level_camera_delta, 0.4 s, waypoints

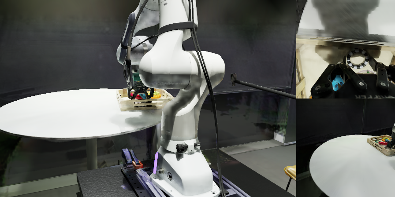R -39 345 1295, 0 100 0, -96 0 -28, 65. Camera 359, 0 23 97, 100 0 0

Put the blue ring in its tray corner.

R509408516500500500509
